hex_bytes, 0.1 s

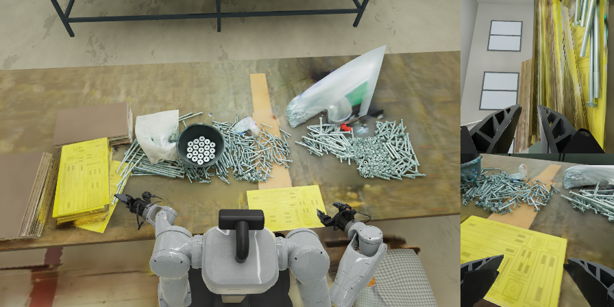R 451 1153 432, -31 58 75, 92 0 38, 79. L -499 1183 491, -91 0 41, 0 100 0, 20. Camera 1300, 2 85 53, 100 -2 0

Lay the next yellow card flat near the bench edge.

8008008008008008000007F3803812800800800BE8
